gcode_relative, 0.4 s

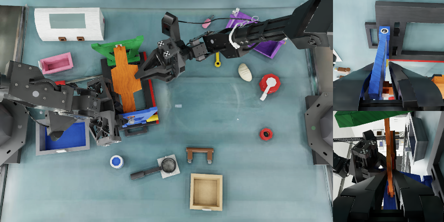R 122 69 99, -44 90 1, -6 -2 -100, 5. L 15 110 81, 7 -39 -92, 97 23 -3, 13. Camera -155 2 783, 26 0 -97, 1 -100 0

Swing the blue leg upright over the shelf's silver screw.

T1 G91 G1 X2.2 Y0.5 Z-0.4 A0.4 B0.1 C-0.5 S0.0
T2 G91 G1 X-1.6 Y0.3 Z0.1 A0.1 B-0.8 C0.2 S12.4
